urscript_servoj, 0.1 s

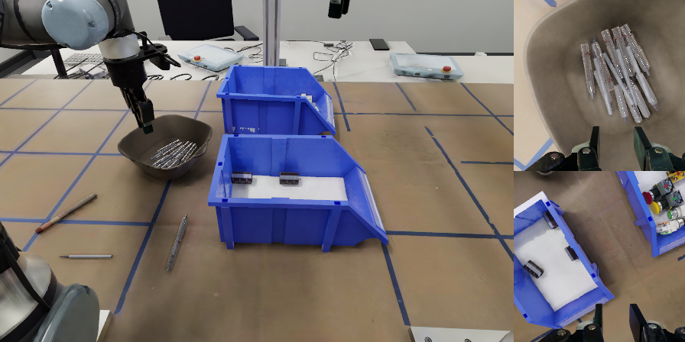R joints 103 -85 80 -86 -90 -47, 492 -126 382, 1 0 -100, 86 -50 1, 28. L joints -84 -102 -112 -57 90 54, 522 293 119, 0 0 -100, -75 -66 0, 34. Camera -68 -18 508, 74 5 -67, 5 -100 -2
servoj([1.7973, -1.4807, 1.3879, -1.4945, -1.5695, -0.8125]) # right
rq_move(175) # right
servoj([-1.4728, -1.7716, -1.9550, -0.9869, 1.5719, 0.9437]) # left
rq_move(157) # left

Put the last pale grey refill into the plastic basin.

rq_move(174) # right
servoj([-1.3688, -1.5485, -2.1743, -0.9914, 1.5738, 1.2714]) # left
